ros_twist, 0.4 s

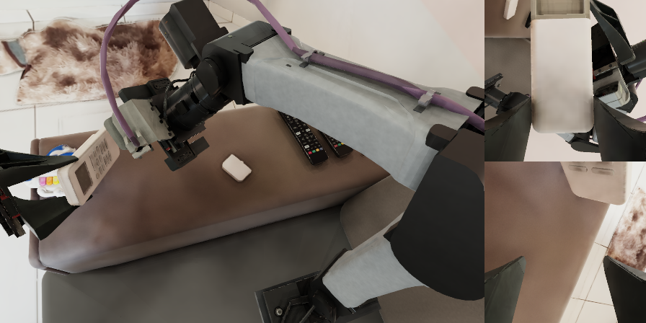R 329 -3 139, 4 66 -75, 84 39 39, 81. L 252 121 189, 45 -84 -29, 55 0 84, 59. Camera 55 1 586, 38 -26 -89, -29 -95 16

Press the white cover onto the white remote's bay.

right_twist: {linear: {x: -0.059, y: -0.233, z: -0.133}, angular: {x: -1.12, y: 0.06, z: 0.05}}
right_gripper: {position: 0.082}
left_twist: {linear: {x: -0.022, y: -0.014, z: -0.152}, angular: {x: 1.14, y: -1.15, z: -0.58}}
left_gripper: {position: 0.018}
